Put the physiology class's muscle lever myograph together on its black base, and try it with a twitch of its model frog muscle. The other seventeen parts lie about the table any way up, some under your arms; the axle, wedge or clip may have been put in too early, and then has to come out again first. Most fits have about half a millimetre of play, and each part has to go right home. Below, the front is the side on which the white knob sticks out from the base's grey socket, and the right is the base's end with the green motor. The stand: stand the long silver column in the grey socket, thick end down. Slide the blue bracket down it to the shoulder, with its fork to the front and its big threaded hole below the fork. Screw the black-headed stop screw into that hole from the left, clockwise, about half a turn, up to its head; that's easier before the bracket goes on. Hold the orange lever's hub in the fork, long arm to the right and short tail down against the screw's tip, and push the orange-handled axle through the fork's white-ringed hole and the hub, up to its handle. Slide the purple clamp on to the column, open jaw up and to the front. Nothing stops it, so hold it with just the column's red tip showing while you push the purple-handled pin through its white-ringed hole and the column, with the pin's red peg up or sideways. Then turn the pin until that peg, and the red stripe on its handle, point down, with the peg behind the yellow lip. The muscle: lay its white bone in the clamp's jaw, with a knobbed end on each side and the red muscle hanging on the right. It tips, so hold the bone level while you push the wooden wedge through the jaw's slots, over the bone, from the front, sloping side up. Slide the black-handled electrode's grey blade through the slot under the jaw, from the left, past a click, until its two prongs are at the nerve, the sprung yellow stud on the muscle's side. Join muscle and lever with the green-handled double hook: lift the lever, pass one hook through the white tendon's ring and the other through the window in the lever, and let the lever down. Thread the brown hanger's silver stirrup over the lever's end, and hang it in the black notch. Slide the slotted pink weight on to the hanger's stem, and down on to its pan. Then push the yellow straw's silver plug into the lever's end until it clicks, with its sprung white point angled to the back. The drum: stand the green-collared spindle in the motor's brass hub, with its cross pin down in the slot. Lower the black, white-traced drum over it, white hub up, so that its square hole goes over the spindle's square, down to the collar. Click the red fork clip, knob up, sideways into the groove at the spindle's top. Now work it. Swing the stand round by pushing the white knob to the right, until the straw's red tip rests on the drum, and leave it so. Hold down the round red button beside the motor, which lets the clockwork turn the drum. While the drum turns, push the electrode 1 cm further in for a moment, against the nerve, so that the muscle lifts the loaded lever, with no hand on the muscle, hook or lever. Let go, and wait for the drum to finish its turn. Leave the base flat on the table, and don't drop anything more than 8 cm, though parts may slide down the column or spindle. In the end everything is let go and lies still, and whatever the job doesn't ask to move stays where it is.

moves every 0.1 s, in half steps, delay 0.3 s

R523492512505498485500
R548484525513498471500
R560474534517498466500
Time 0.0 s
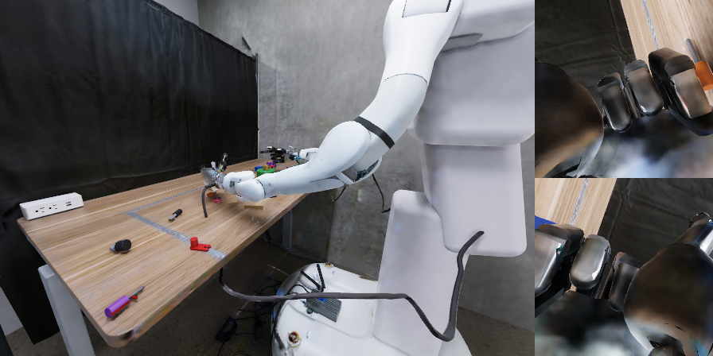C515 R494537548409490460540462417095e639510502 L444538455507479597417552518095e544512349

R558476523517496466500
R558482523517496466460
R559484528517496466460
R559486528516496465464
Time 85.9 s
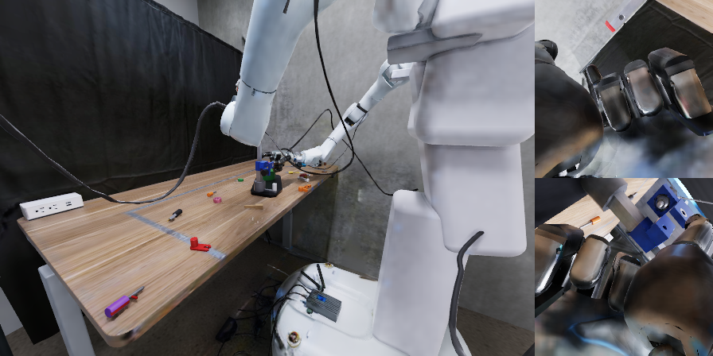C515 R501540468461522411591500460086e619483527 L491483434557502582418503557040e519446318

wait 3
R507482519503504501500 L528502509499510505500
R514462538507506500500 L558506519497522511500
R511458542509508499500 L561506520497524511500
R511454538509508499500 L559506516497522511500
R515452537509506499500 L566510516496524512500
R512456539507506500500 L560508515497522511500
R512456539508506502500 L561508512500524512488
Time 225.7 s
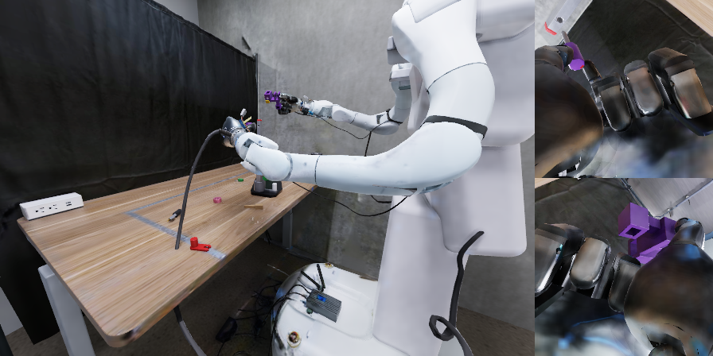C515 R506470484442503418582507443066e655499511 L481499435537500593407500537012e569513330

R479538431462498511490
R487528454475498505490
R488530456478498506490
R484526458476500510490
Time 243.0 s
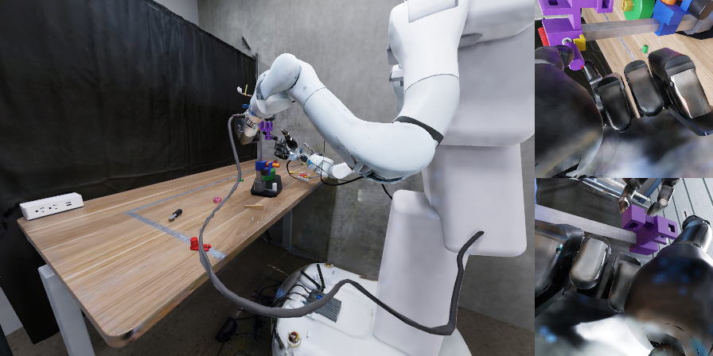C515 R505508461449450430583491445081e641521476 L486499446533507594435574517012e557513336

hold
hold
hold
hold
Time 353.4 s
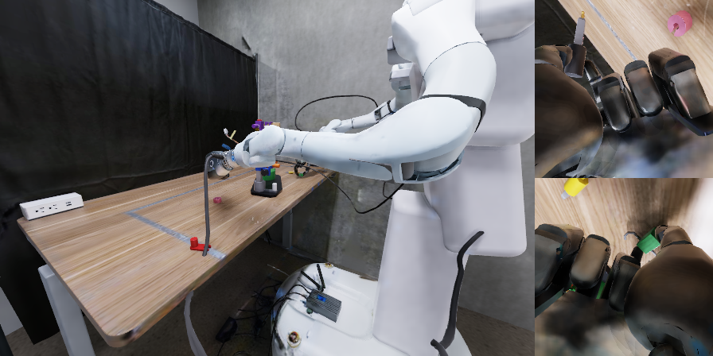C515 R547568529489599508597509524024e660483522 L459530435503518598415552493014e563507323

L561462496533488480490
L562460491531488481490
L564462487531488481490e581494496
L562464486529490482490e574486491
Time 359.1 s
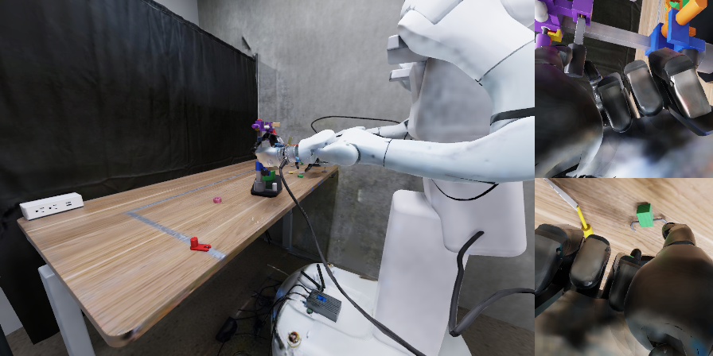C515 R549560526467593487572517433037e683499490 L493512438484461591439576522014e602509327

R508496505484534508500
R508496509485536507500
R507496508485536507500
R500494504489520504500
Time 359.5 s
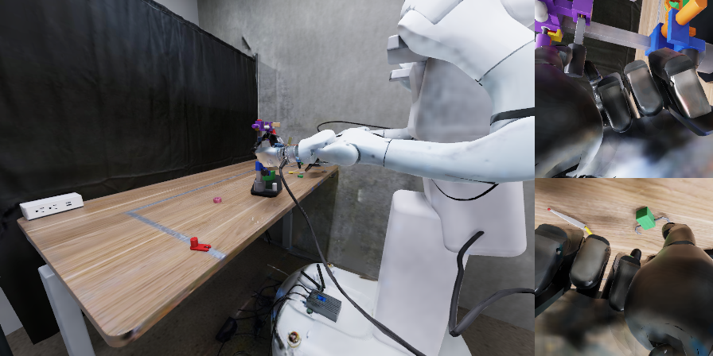C515 R551559527460590486553510416037e683505480 L493512438484461591439576522014e602509327

R499494505490518503500
R502494515491524505500
R500496512490524506500
R499496505495512503500
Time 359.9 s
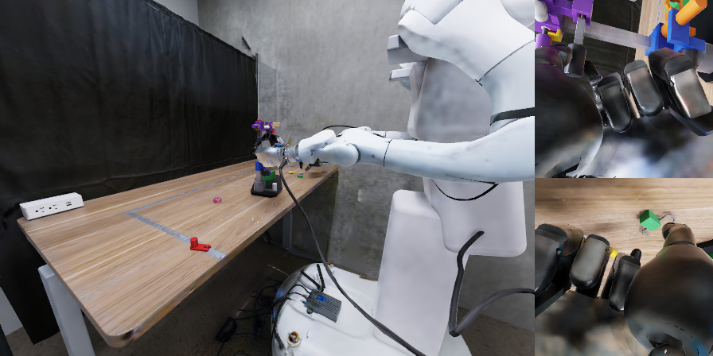C515 R552559529455588486536504407037e681509472 L493512438484461591439576522014e602509327

R498494504
R499496503
hold
hold
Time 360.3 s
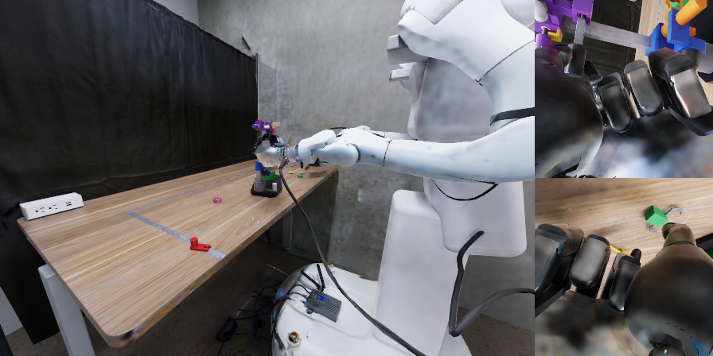C515 R552559530452587487526500404037e678511469 L493512438484461591439576522014e602509327

L502498503
L502498508
L504498511
L505498513
L507500512
L507500512
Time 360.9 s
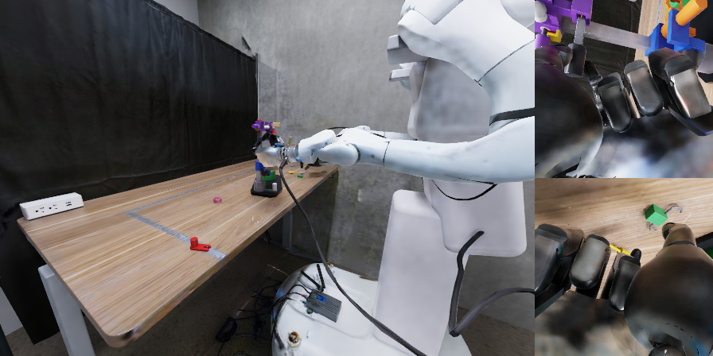C515 R552559530452587487526501404037e678511469 L493512439483461590439576522014e602509328

L505500509
L503500505
hold
hold
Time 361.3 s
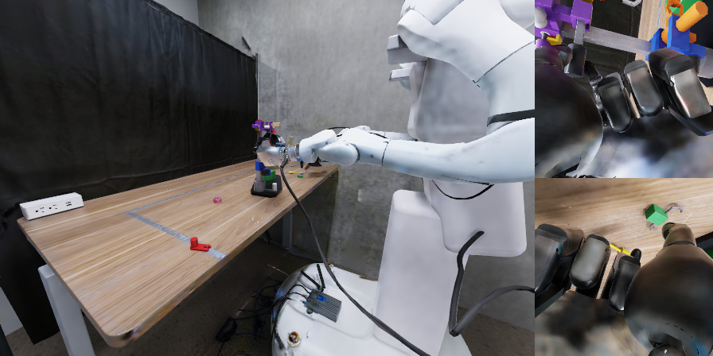C515 R552559530452587487526501403037e678511469 L494512441483461590439576522014e602510328

L503500505
L506500510
L507500512
L507500512
L505500513
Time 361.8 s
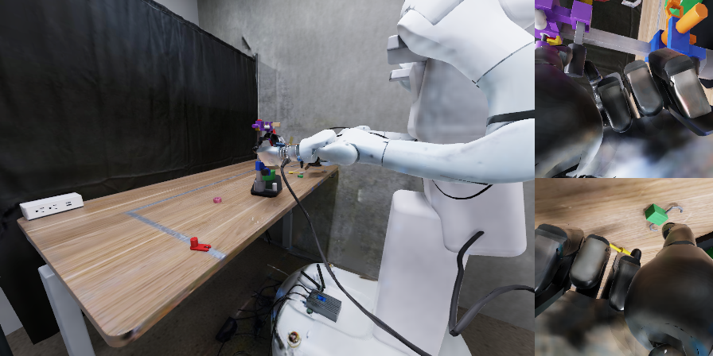C515 R552559530452587487526501403037e678511469 L495512442483461590439576522014e602510329

L507500515
L505500509
L505500504
L504500502
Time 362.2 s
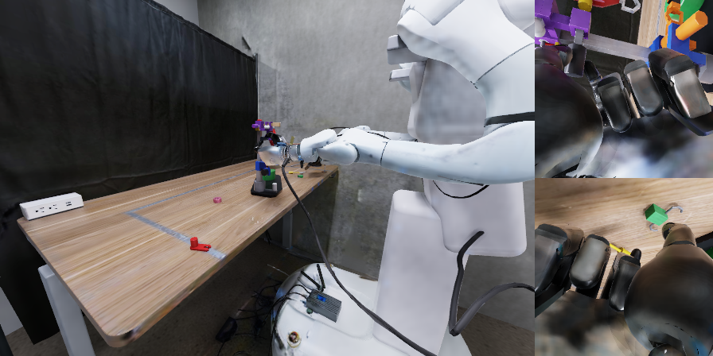C515 R552559530452587487526501403037e678511469 L495512444483461590438576521014e602511330

L504500502
L504500502
L504500502
L504500502
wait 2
L503500505
L504500507
L503500505
L503500505
hold
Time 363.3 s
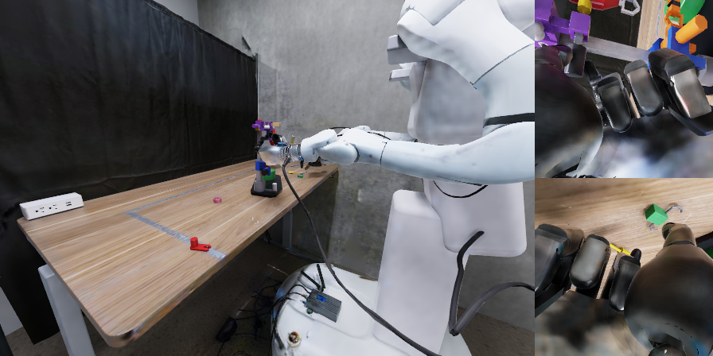C515 R552559530452587487526501403037e678511469 L496512444483461590439576521014e602511330

hold
hold
hold
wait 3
L498500501500498500490
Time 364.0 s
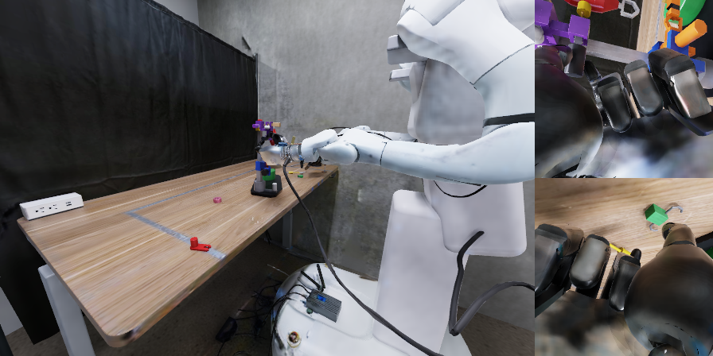C515 R552559530452587487526501403037e678511469 L496512445484461591439576522014e603511331

L500500500497496499490
L500498500496496498490
L499498498495496496490
L498498497
L498500497
L497500495
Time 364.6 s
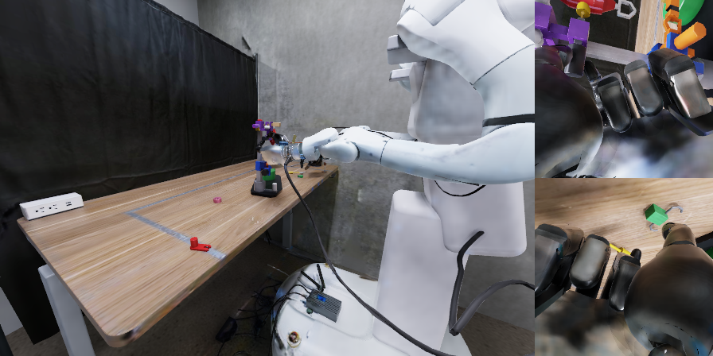C515 R552559530452587487526501403037e678511469 L497512446482463591440577519014e603511331

L497500495
L498500497
L498500497
hold
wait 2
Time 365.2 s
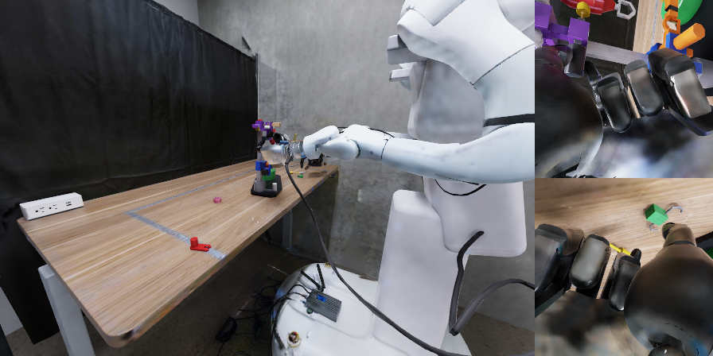C515 R552559530452587487526501403037e678511469 L497512445481463591440578519014e603511331

L498500497
L496500493
L497500495
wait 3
L500500500500500500523
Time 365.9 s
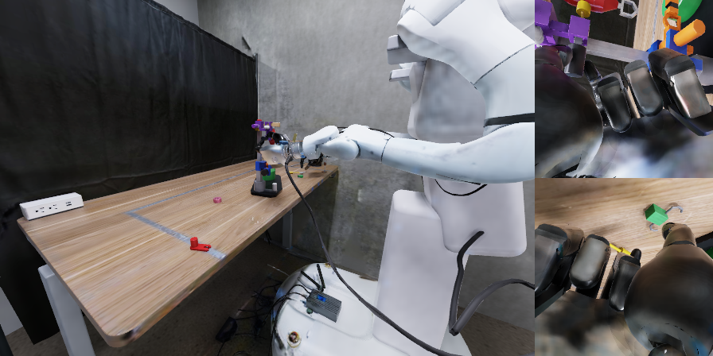C515 R552559530452587487526501403037e678511469 L496512445480463591440578518014e603511331

L500500500500500500523
L500500500500500500516
hold
hold
hold
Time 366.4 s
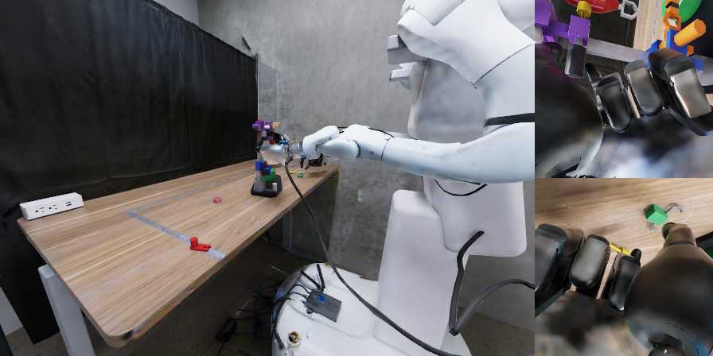C515 R552559530452587487526501403037e678511469 L496512445480463591440578518031e603511331

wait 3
L489494486
L481490476
L476490472
L485494483
L489496486
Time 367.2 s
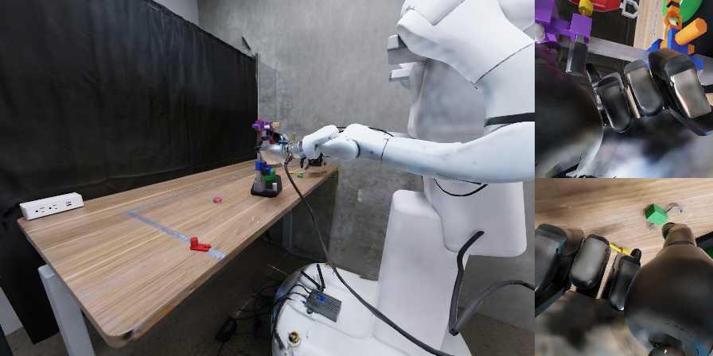C515 R552559530452587487526501403037e678511469 L495511442480463591440578519031e603511330

L490496487
L489494486
L490494487
L490496487
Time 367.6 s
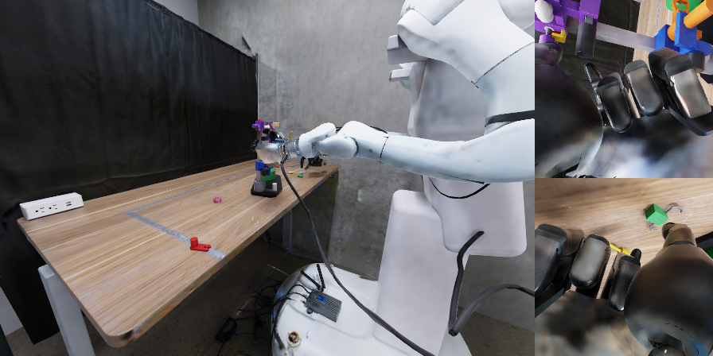C515 R552559530452587487526501403037e678511469 L492510439480463591440578518031e602510329

L490496487
L491496489
L494498494
hold
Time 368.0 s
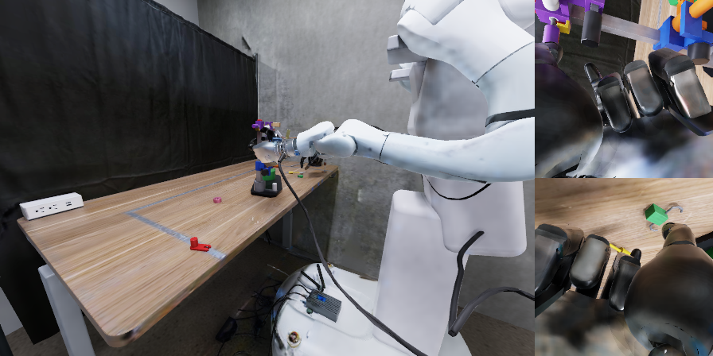C515 R552559530452587487526501403037e678511469 L490509437480463591440578518031e601510328

hold
hold
R496518498
R490536495
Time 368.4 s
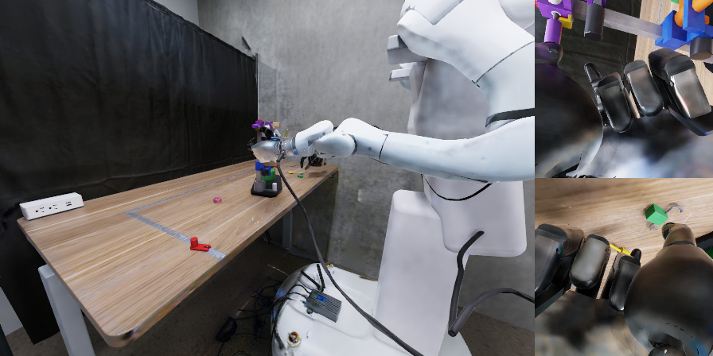C515 R552559530452587487526501403037e678511469 L489508436480463591440578518031e601510327

R488546491
R488540491
R490530492498498501500
R493518492
R495516496
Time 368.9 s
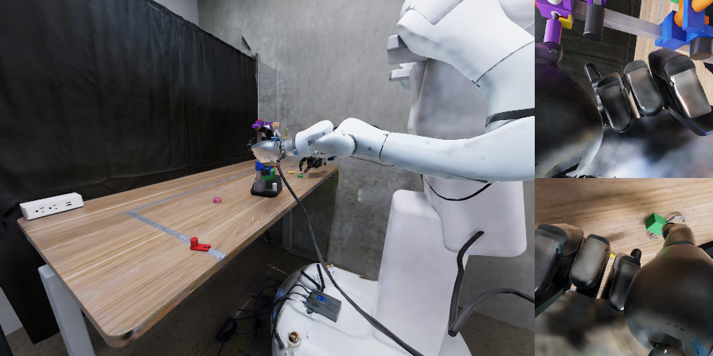C515 R550565530452587488526501403037e676512468 L489508436480463591440578518031e601510327

R493514497
R492518495
R492516495
R494516494
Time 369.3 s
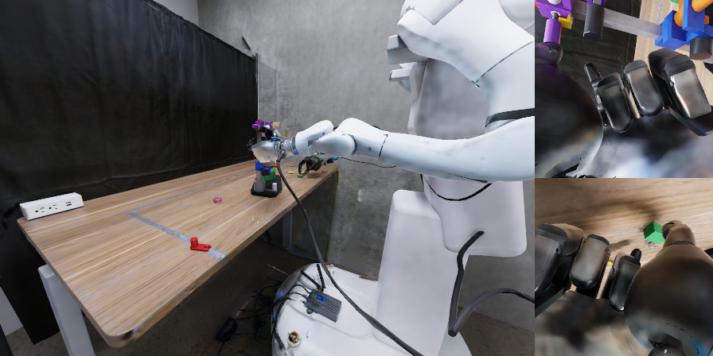C515 R549568530451586487526501404037e675513468 L489508436480463591440578518031e601510327

R494516494
R494512494
R497506495
R500504496
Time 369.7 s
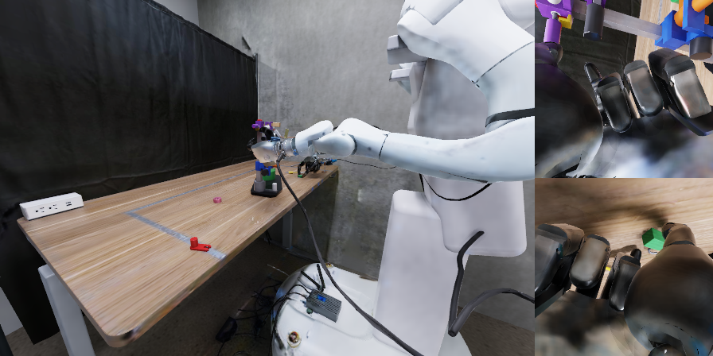C515 R548571529451586487526501404037e674514468 L489508436480463591440578518031e601510327

R500504496
R500504496
R500504496
R501504497
R501504497
R501504497
R501504497500500500464
R501504497500500500464
R504502502500500500490
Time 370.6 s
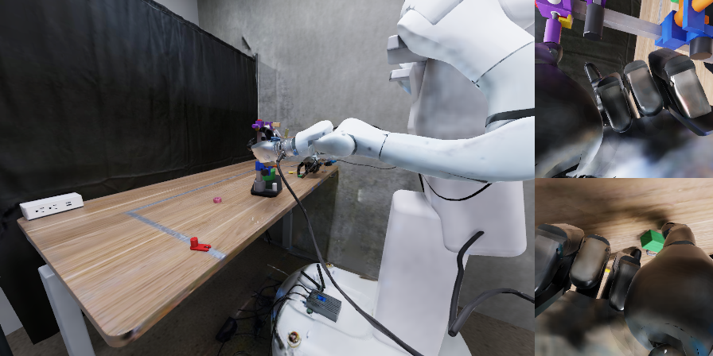C515 R548571529451586487527501404037e673514468 L489508436480463591440578518031e601510327

R504502502499500498490
R504502502499500498490
R504500502
R504500502
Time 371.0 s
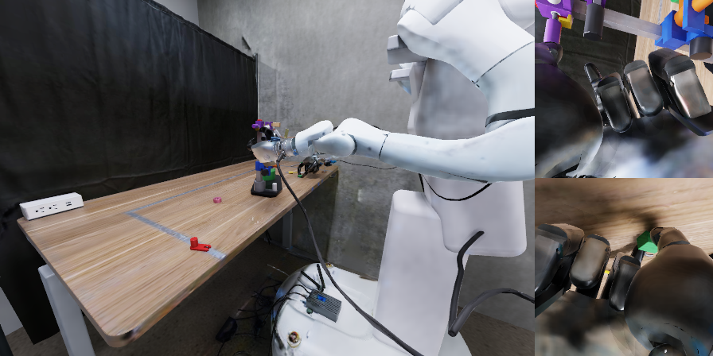C515 R547571528451586487527501404014e673514468 L489508436480463591440578518031e601510327

hold
hold
hold
hold
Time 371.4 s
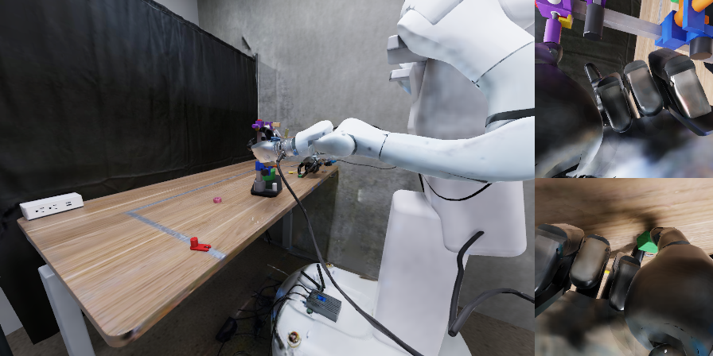C515 R548571529451586487527501404014e674514468 L489508436480463591440578518031e601509326

R493474492498498504490 L494500471501506502500
R486446485495496508490 L488500442501510502500
R478428483497494511490 L480508424498508504500
R469444479496492516490 L510520462490510503500
R461466470492490521490 L541534499483514503500
R458478465491488524490 L563536523482518501500
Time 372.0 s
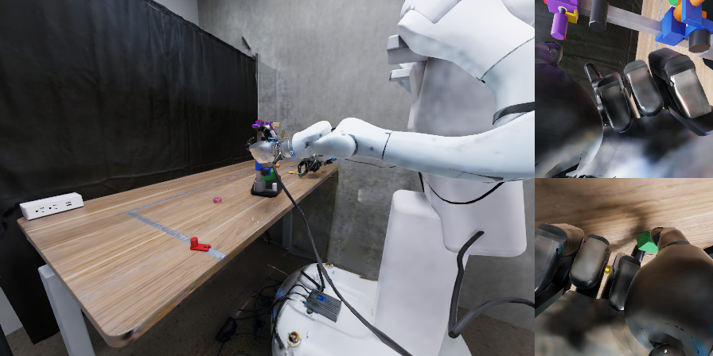C515 R546564526449584483529498404014e674513468 L488508428487462591440577523031e600506322

R473484481495492515490 L543522516489510502500
R474482480495492515490 L539518526488510503500
R466474471492490521490 L547522539480514502500
R464474468490490522490 L551522542479514503500e470488478
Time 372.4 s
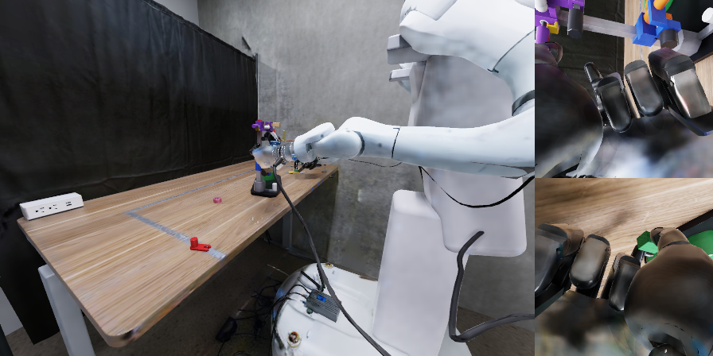C515 R540561520441576474536496407014e675513467 L496514429495471596441578520031e599502316

R465470465488488526490 L544516541475516505500e454492478
R459462459485486533490 L541518545469518507500
R462458460483486534490 L525508541467520508500
R466458462481488535490 L512498535468520510500
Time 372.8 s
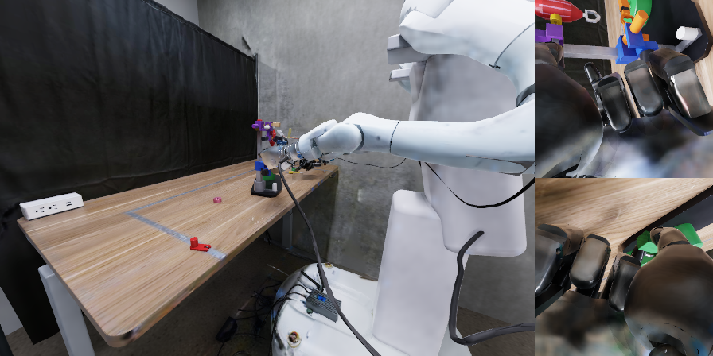C515 R535557513433565463543494410014e674514466 L504519436505487599441579514031e593501313

R471452464481488535490 L497492518482510509500
R478450464480490533490 L495488508496502505500
R484446465477492532490
R488446465475492532490
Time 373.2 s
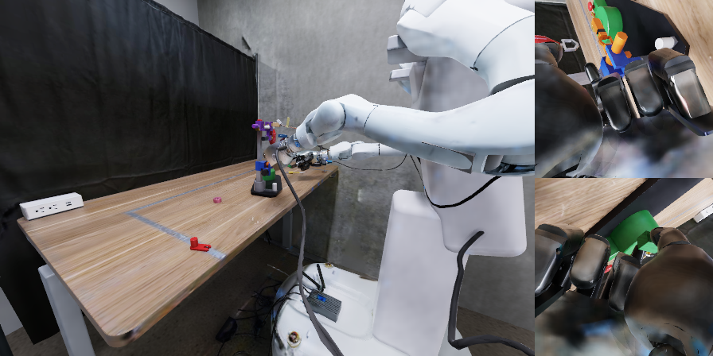C515 R529550504425542449553493416014e672515466 L507521443517507598438578505031e582502312

R494444464473494528490
R500442465471496525490
R509440464467498522490
R514444466465500519490
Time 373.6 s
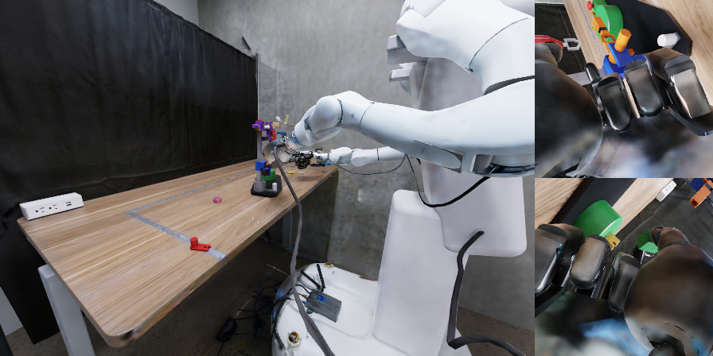C515 R527540498422516440559489420014e670516463 L507521443517507598438578505031e580502313

R516446465463502513490
R518450464463502508490e531484465
R517458462463500504490e534480468
R515464463461500498490
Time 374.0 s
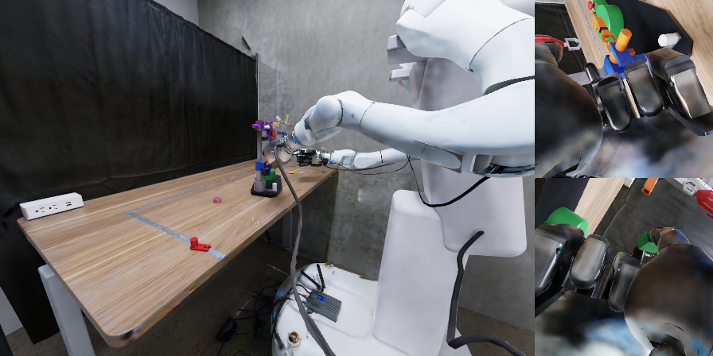C515 R530531491421491439561476425014e672515457 L507520443517507598438578505031e580502313

R507472461463500492490
R504478460464500491490
R498486457467500487490
R493494457466498483490
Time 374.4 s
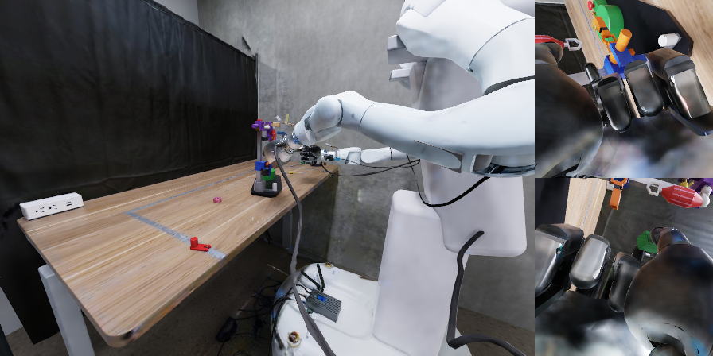C515 R533526484421477444560454434014e678511450 L508520443517507598438578505031e580502313

R484498454466496483490
R479504454468494482490
R473510451468492482490
R467514452471492483490
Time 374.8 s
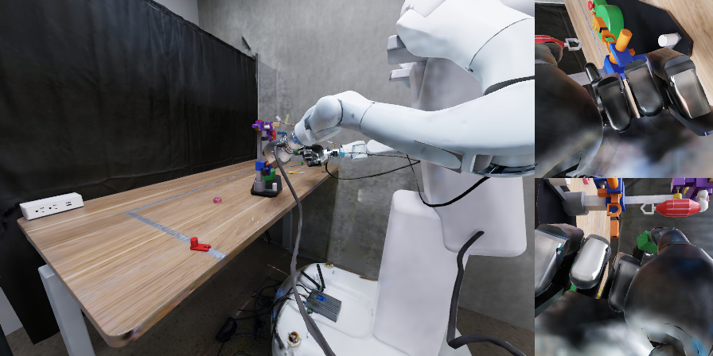C515 R532527475418474448553432450014e680509445 L508520443517507598438578505031e580502313

R462516453474492483490
R464516459477492486490
R467510468484494489490
R478502487492498495490
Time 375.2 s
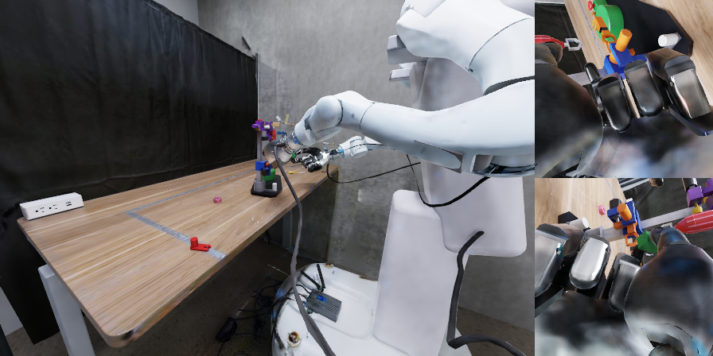C515 R527533464418475449544415470014e676511444 L508520443517507598438578505031e580502313

R478500495493498497490
R475504497493498497490
R472502500495498496490
R477500500496500498490
